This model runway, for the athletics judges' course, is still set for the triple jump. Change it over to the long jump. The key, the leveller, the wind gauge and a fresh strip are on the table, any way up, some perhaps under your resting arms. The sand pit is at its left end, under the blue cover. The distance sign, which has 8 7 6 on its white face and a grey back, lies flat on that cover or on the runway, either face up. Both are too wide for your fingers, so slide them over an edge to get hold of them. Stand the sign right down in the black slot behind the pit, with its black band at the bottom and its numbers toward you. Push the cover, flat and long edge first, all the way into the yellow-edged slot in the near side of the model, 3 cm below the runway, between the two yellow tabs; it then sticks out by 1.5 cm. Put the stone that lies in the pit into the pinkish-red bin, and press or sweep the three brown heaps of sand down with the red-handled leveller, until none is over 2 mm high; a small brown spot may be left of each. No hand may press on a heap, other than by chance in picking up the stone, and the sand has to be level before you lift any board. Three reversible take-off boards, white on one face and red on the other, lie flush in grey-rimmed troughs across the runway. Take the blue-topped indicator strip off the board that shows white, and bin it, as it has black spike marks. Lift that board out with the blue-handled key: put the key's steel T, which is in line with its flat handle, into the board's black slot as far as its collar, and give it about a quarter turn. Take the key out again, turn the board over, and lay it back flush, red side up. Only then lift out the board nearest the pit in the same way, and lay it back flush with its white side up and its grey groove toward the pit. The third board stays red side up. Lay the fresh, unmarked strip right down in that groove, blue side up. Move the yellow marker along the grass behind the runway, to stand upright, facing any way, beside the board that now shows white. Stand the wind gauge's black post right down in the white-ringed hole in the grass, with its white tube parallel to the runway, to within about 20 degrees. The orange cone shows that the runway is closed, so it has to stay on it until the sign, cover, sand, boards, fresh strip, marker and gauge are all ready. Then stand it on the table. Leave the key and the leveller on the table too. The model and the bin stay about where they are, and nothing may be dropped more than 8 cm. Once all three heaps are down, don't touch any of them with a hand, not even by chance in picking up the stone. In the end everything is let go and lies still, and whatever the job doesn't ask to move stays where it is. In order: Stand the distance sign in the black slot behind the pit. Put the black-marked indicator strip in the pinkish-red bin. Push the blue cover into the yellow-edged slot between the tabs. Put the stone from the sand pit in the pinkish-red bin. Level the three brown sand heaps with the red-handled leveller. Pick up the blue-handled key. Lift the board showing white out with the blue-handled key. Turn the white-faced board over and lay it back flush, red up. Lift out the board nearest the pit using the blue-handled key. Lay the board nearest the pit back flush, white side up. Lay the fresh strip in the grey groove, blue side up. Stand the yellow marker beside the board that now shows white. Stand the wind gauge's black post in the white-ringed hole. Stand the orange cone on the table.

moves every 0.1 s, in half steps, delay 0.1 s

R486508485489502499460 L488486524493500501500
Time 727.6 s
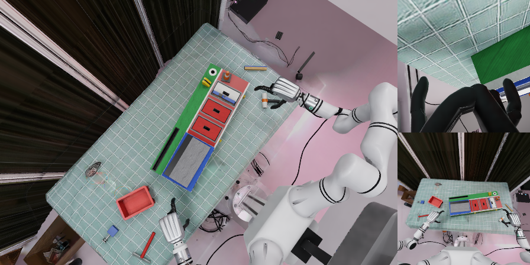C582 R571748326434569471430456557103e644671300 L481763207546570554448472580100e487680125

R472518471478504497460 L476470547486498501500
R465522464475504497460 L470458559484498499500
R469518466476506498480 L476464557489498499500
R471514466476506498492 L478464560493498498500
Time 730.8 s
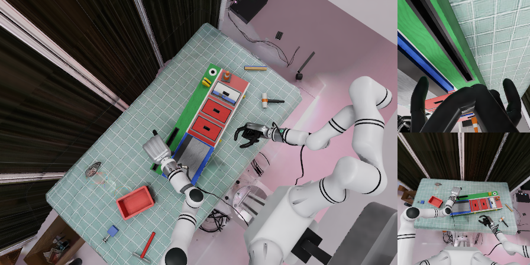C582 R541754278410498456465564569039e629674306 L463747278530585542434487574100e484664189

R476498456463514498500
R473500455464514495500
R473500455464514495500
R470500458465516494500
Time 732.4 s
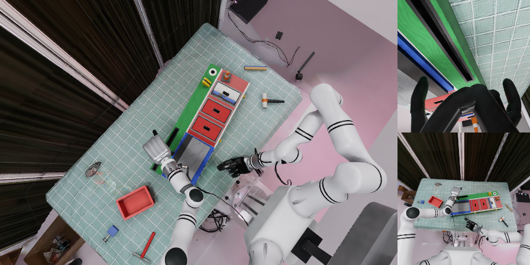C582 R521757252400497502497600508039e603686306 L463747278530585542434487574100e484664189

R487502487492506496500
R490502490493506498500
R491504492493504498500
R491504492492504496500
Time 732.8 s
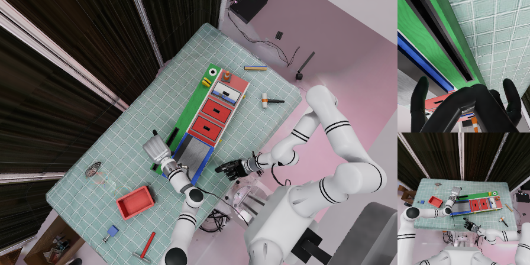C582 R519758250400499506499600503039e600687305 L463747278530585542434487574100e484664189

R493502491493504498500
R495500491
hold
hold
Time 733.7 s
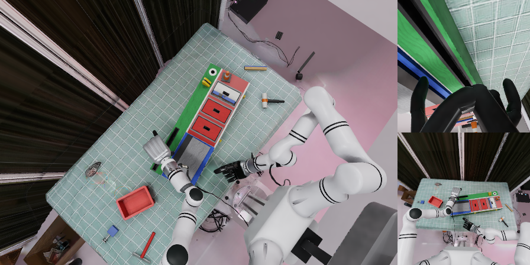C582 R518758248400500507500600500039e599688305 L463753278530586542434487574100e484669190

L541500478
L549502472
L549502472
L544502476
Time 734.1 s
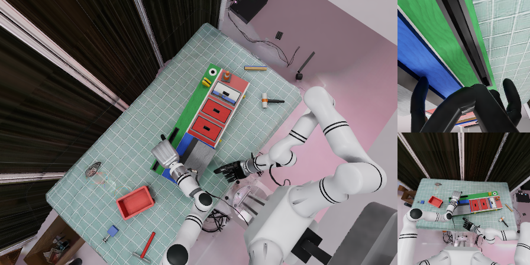C582 R518758249400500507500600500039e599688305 L472753273530585542434487574100e485670190

L535504480
L519504488
L505502496
L496472501
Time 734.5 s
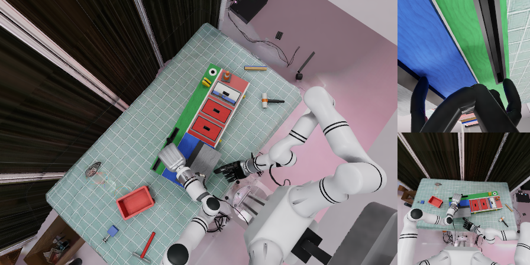C582 R518758248400500507500600500039e599688305 L477753270530585542434487574100e484669190

L492442503
L492452509
L498484504
L504502499
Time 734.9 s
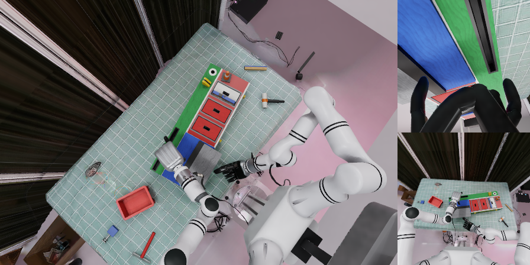C582 R518758248400500507500600500039e599688305 L475746271530586542434487574100e484664189

hold
hold
R492498509
R487496515
R484494518
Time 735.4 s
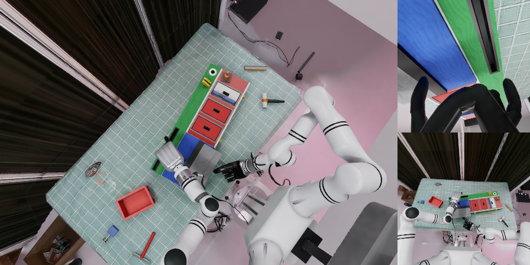C582 R517758250400500507500600500039e598687305 L476746271530586542434487574100e484664189

R490496510
R491498505
R490500503
R485500504
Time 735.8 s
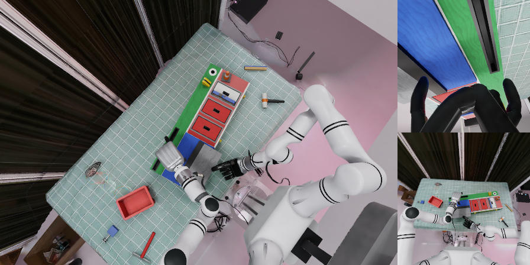C582 R515758251400500508500600500039e597684305 L476746271530585542434487574100e484664189

R486498501
R487498500
R494500499500500500462
R499500498500500500462
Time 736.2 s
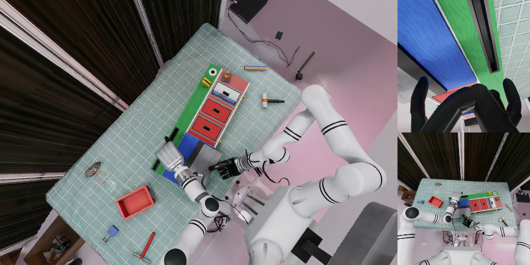C582 R512758252400500508500600501025e595683305 L476746271530585542434487574100e484664189

R502500499499500498492
hold
hold
hold
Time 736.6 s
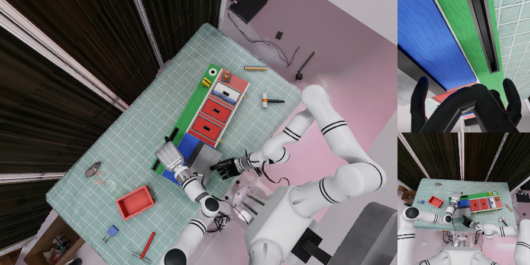C582 R512758252400501508501600500006e594683305 L476746271530585542434487574100e483664189

hold
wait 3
R502474499 L489472486512510509460
R500448497 L479444470522518516460
R492428481488506497499 L467430455525520519462
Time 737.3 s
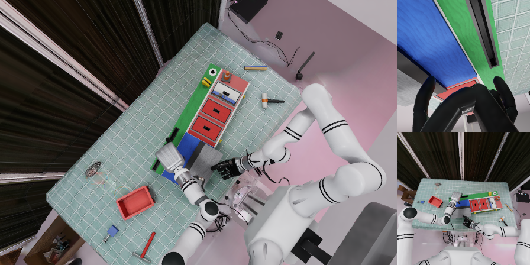C582 R513753251400501508501600500006e593679306 L474741268529583547440478577059e481663182

R490428467475514491499 L475430451523522517482
R489434463472516486499 L481430444522524516492
R489444473472516484499 L488432436521526514500
R487460483476516486499 L495442435515526513500
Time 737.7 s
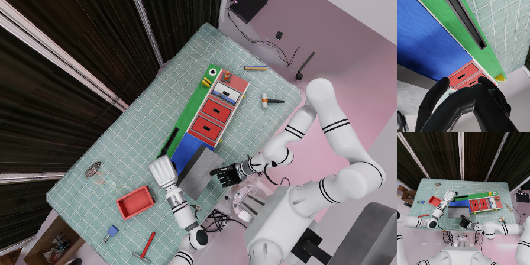C582 R511742246402511516508598483006e589670306 L471728260530578556454461579039e476660167

R485472487479516486499 L502454438510524513500
R487480490483514488499 L505462445509520511500
R486480488483516491499 L509468440509520508500
R486484488483516491499 L514468436508522507500
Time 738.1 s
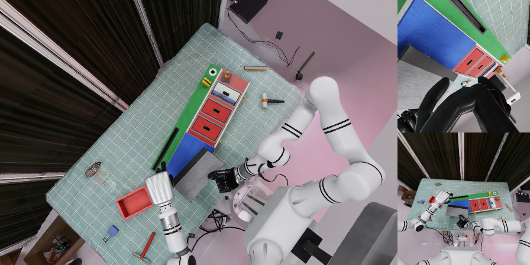C582 R509736243407524526515593467006e585663305 L473717247535574558471450581039e476652150

R485486487484516489499 L512470435506520508500
R487490483483518488499 L517476434503520508500
R487490480484516489499 L523482432502520506500
R487492480485516491499 L524486433504520505500
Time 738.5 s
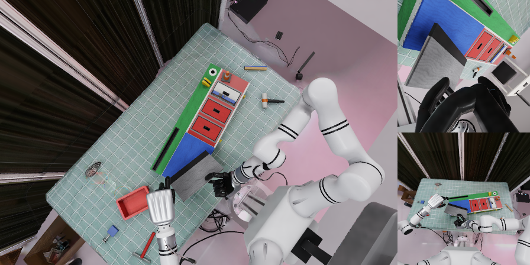C582 R506734241413535534517587454006e582663303 L477711233541573555485446583039e479647140

R487492477484518492499 L527496434504520502500
R488492474484518492499 L530508431502518503500
R485492474485518494499 L531512433502518503500
R485492471485520494499 L520536451507514502500
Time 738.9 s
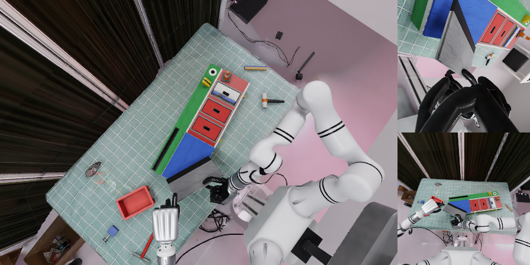C582 R504733237420544540516581444006e578664301 L482711222546572552495443582039e480648135

R485492468485518494499 L512558470510508503500
R487490470488516497499 L514564479510506503500
R491494482493510498499 L510536487506504501500
R490494475492510499499 L506514495
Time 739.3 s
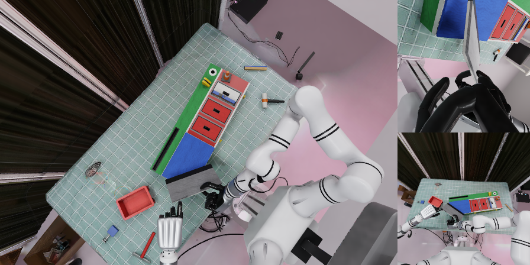C582 R502732232428551546511575434006e573666298 L484721216547570554502438579039e480659133

R488494471486518495499
R486490465488516497499
R489492473490514497499
R492494476492510499499
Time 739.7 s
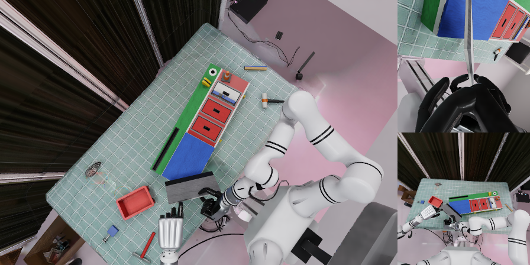C582 R500731227435558550505569427006e569668295 L485721216548570554502438579039e480660133

R491494482494508499499
R493494485494508499499
R495496486496506501499
R495496486496506501499
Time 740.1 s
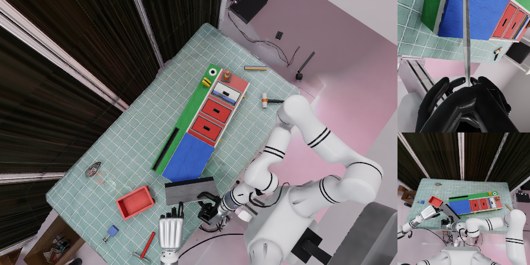C582 R499730224440561552501565424006e567669292 L485721215548570554502438579039e480661133

R495496484494506499499
R495496486
R497498492
R498498497
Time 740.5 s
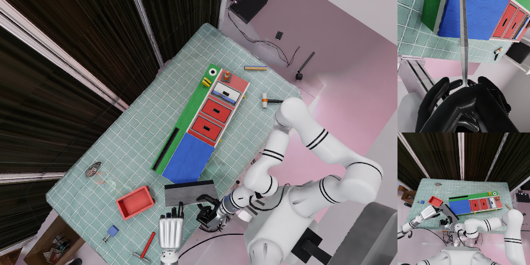C582 R499730222441562552499563423006e565670291 L485721215548570554502438579039e480661133

hold
hold
L506510508
L514518515
L515518516500498500500
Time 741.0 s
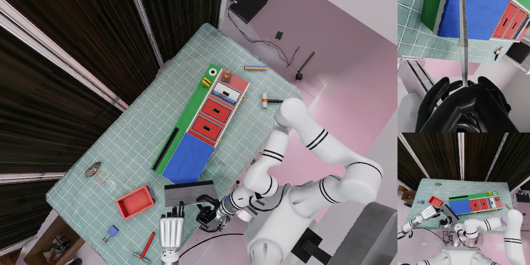C582 R499730222441562552499563422006e565670290 L486723216548570553502439579039e479662133

L511512514
L506506508
L505506506
L503508508
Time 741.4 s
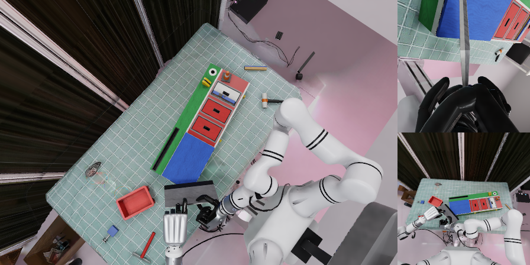C582 R498730222441562552499563422006e565671290 L488725218547570554501438579039e479664134

L505508509
L505508509
L505508509
L505506509
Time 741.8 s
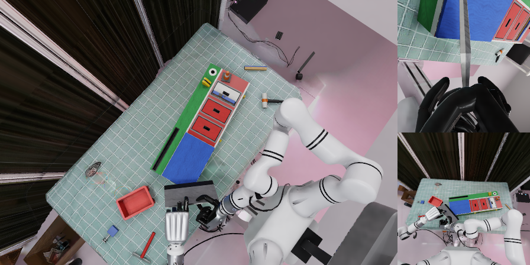C582 R498730222441562552499563422006e565671290 L489727220547570554501438579039e479666134

L502502506500498500462
L500500503500498500462
L498498501500500500492
hold
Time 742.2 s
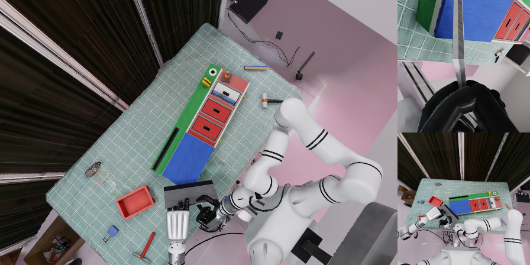C582 R498730221441562551499563422007e565671290 L490727220547570554501438579007e479667134

hold
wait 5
R501500502500502500540
R501500502500502500540
R500500500500500500528
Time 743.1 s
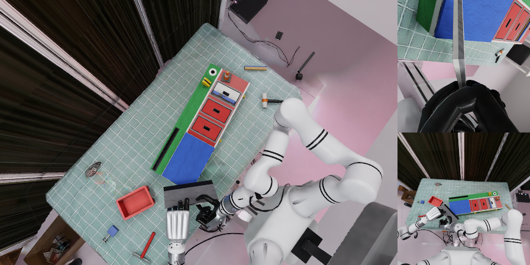C582 R498730222442562552498563423032e565671290 L489727220547570554501439579007e479667134

R502500496499498498509
R500500497499500498505
hold
hold
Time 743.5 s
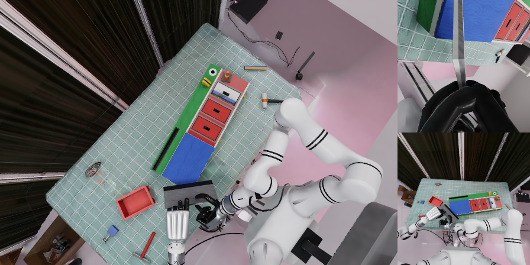C582 R499730222442563552499563422037e565670290 L489727220547570554501439579007e479667134

hold
R517480487
R536462472
R528466474
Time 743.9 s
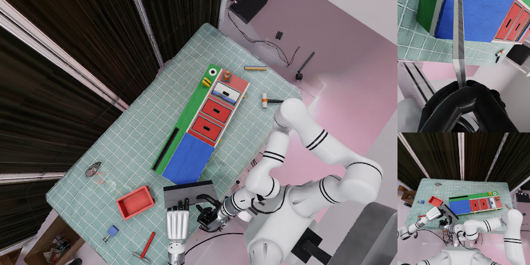C582 R502726219443564552499562422037e564668290 L489727220547570554501439579007e479666135

R522472498509490498496 L492496529496490498498
R528470514514484495500 L484492558491478495498
R531468511512484493500 L484490561489478493498
R535470519514482492500 L481492558491478492498
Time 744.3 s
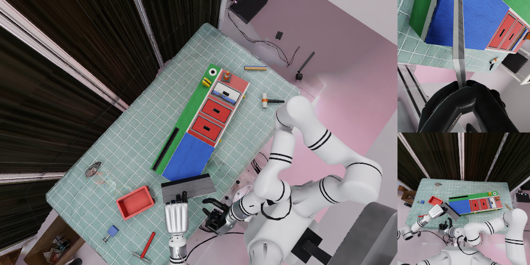C582 R506721219439561551506567426037e564662290 L487726227543571556493441581007e478665136

R535468526518478491500 L476492564488474491498
R527476525514486492500 L485492552491480492498
R529476531514484489500 L484492551493478488498
R532472541520476487500 L472492555489470486498
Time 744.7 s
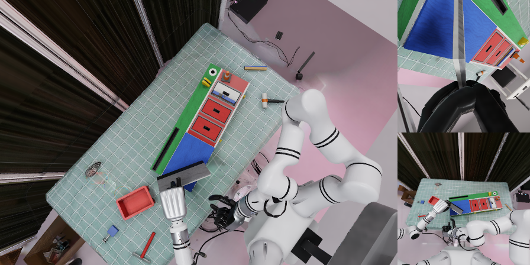C582 R512715223435559548519574436037e567653292 L483724239537573558477447582007e477663141

R533474553523476484500 L473492559490468480498
R532478554523474484500 L472496552491470479498
R529482556523474484500 L472502545490472477498
R527486560523476484500 L469504542490472477498
